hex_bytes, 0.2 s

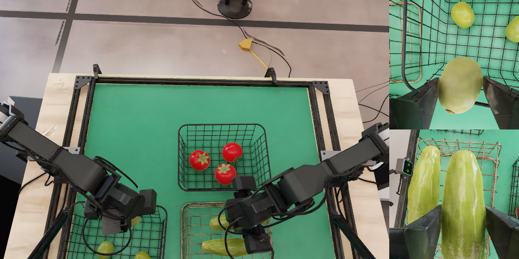R 127 822 106, -39 91 -14, -14 9 99, 44. L -160 862 128, 20 96 -20, -98 20 -6, 47. Camera 1019, 2 91 41, 100 -2 0

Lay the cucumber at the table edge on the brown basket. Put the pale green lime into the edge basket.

83786D90778F80A900AD98B39499DD79C78F897AFA
